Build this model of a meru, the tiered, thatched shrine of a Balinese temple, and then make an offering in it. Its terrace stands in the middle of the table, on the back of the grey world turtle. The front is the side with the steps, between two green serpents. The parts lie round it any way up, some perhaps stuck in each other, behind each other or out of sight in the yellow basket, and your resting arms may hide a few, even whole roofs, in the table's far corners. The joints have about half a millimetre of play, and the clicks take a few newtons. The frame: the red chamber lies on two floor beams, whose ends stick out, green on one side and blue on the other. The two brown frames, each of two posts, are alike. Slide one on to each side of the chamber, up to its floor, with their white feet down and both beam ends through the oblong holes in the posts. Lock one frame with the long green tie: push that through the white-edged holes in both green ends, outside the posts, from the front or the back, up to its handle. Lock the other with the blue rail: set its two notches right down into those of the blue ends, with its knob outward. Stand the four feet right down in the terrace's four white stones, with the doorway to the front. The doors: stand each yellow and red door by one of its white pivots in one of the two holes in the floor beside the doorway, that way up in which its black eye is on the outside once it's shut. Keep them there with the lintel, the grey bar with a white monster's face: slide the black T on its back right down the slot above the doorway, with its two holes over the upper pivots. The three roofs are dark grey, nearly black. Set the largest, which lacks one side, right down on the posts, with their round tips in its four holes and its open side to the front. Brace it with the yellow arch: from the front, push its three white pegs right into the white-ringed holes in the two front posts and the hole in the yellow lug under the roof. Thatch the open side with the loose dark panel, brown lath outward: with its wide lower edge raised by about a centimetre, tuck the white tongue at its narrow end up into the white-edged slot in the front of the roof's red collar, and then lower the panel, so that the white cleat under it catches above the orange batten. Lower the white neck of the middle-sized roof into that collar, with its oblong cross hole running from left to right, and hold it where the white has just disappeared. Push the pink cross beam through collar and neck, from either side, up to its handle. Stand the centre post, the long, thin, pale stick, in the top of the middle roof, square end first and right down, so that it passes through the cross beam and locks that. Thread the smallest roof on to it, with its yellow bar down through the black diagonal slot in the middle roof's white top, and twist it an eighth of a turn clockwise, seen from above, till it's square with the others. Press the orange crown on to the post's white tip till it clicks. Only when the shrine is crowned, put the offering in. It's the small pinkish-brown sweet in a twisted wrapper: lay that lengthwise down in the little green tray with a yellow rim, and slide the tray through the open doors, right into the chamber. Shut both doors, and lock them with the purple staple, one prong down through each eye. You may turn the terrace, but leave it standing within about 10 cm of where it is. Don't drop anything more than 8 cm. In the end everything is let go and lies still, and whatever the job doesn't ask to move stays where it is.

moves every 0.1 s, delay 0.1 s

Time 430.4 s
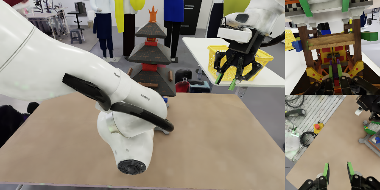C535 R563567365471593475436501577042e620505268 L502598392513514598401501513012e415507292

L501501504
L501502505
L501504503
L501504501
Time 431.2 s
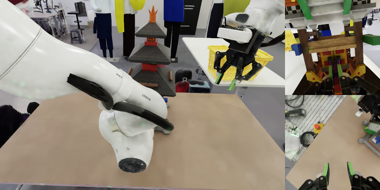C535 R563567365471593475436501577042e620505268 L503599393513514598401501513012e417507294

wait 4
L500502500
L500503500
L500504500
L500504500
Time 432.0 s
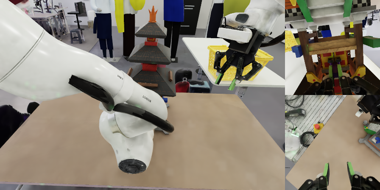C535 R563567365471593475436501577042e620505268 L503601393513514598401501513012e417507294

L500504500
L500504500
L500504500
L500503500
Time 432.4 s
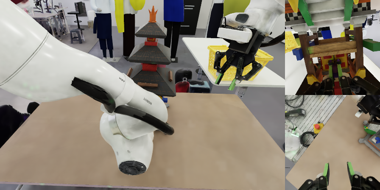C535 R563567365471593475436501577042e620505268 L503602393513514598401501513012e418508295

hold
hold
hold
hold
L500501500500499500516
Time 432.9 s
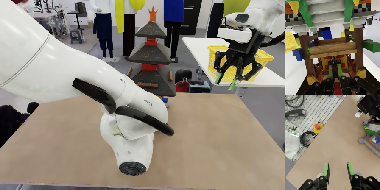C535 R563567365471593475436501577042e620505268 L503602393513513598401501513012e418508295

L500501500500499500516
L500501500500499500516
L500499500500500500508
L500498500
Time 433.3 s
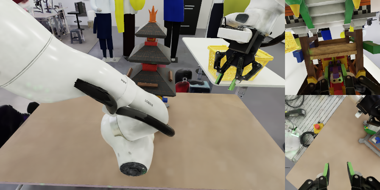C535 R563567365471593475436501577042e620505268 L503603393513514598401501513029e419508296

hold
hold
hold
hold
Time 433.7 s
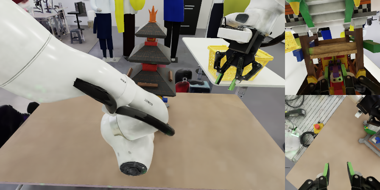C535 R563567365471593475436501577042e620505268 L503602393513514598401501513028e418508295

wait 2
L500500497
L499499493
L498498486
L497496482
L496496478
L496496477
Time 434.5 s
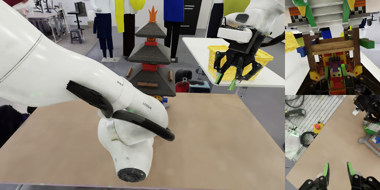C535 R563567365471593475436501577042e620505268 L502602388513514598401501513028e417507292

L498497485
L498497488
L498499489
L498498485
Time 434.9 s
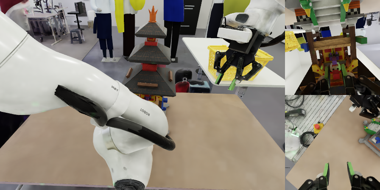C535 R563567365471593475436501577042e620505268 L501601381513514598401501513028e414506288

L498497487
L498498492
L499499496
L499499495
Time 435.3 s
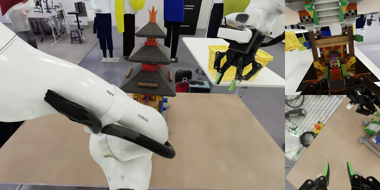C535 R563567365471593475436501577042e620505268 L500600377513514598401501513028e413506286

L499499493
L499498491
L499497492
L499499496
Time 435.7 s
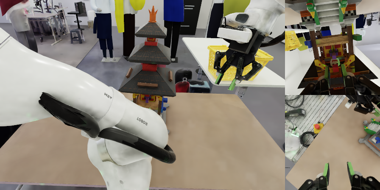C535 R563567365471593475436501577042e620505268 L500600374513514598401501513028e412505284

hold
hold
hold
hold
hold
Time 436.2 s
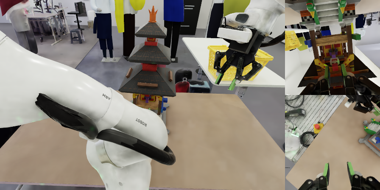C535 R563567365471593475436501577042e620505268 L500600374513514598401501513028e412505284

hold
hold
hold
hold
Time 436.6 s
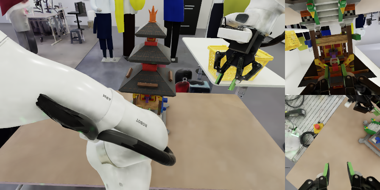C535 R563567365471593475436501577042e620505268 L500600374513514598401501513028e412505284

hold
hold
hold
hold
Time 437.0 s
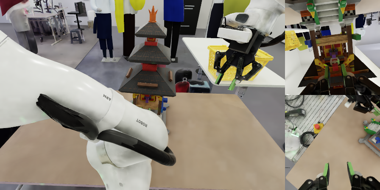C535 R563567365471593475436501577042e620505268 L500600374513514598401501513028e412505284

hold
hold
hold
hold
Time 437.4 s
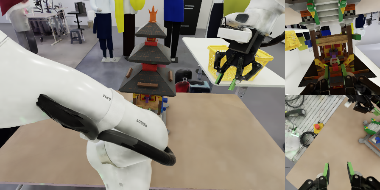C535 R563567365471593475436501577042e620505268 L500600374513514598401501513028e412505284

done
